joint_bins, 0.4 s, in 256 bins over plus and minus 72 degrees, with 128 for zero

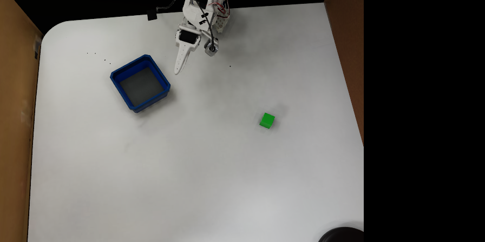R joints 25 -63 64 39 10, 182 -86 117, 69 -32 -64, -63 17 -76, 64. Camera 534 -100 749, -35 2 -94, 7 100 -1

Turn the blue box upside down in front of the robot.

166 159 125 102 222 110
